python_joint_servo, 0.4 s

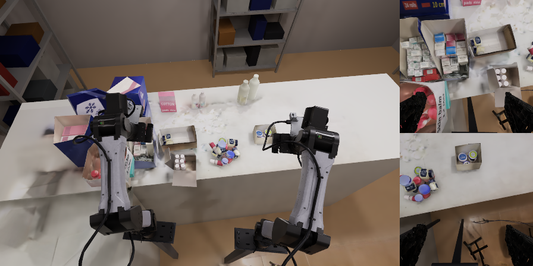R joints -13 77 98 -83 -5 -11, 276 -276 304, 48 -1 -88, -2 -100 1, 94. L joints 12 77 100 -83 6 10, 281 277 310, 49 0 -87, 1 -100 0, 94. Camera -150 14 967, 57 4 -82, 8 -100 1
right.servo_j([-0.225, 1.341, 1.719, -1.457, -0.087, -0.194])
right.gripper.move(0.094)
left.servo_j([0.218, 1.351, 1.743, -1.452, 0.110, 0.178])
left.gripper.move(0.094)

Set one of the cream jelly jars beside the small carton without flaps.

right.servo_j([-0.096, 1.392, 1.670, -1.410, -0.072, -0.108])
right.gripper.move(0.083)
